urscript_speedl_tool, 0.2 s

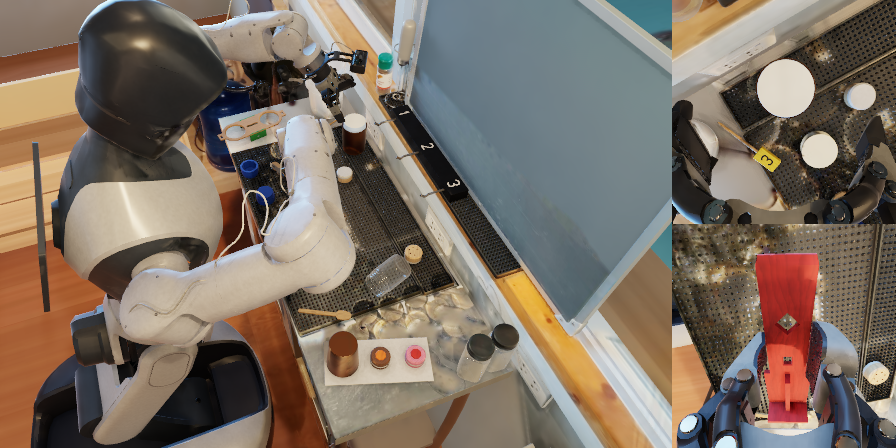R -43 935 834, 6 94 33, 96 -14 25, 34. L 29 922 1131, 57 82 -7, -12 0 -99, 121. Camera 1082, 0 78 62, 100 0 0

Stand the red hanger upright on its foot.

speedl(in_tool([0.006, 0.070, 0.011, -0.22, 0.63, 0.28]), a=5) # right
rq_move(255) # right
speedl(in_tool([0.000, 0.000, 0.000, 0.00, 0.00, 0.00]), a=5) # left
rq_move(0) # left
